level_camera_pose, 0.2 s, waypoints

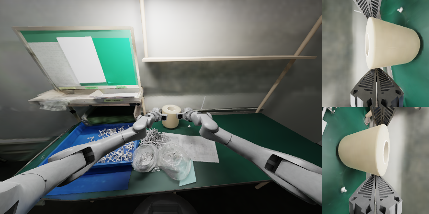R 186 490 669, -10 49 87, -6 -87 48, 0. L -2 487 690, 27 39 88, -13 92 -37, 0. Base. Camera 652, -1 54 84, 100 1 0
R546623417490549587494413548000 L500622422527539588487592463000 B500500500

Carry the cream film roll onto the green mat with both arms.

R544622417489549587493413548000 L497622422526540588488592462000
